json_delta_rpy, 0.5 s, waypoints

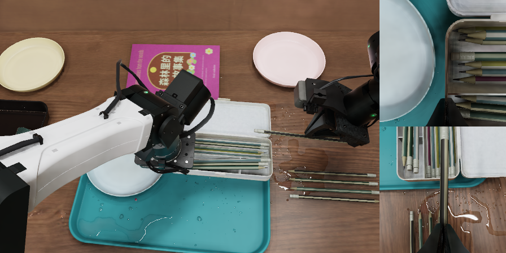R 341 -206 148, 1 50 -86, 100 -9 -4, 4. L 312 61 91, 23 1 -97, -6 -100 -3, 2. Camera 1 -14 729, 52 5 -85, 4 -100 -4

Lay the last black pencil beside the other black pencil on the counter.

{"right": {"position": {"x": 4.7, "y": -70.3, "z": -31.7}, "rotation": {"roll": -1.5, "pitch": -0.8, "yaw": 2.0}, "grip": 0.02}, "left": {"position": {"x": 0.1, "y": -0.1, "z": 0.0}, "rotation": {"roll": 0.1, "pitch": -0.1, "yaw": 0.0}, "grip": 0.00}}
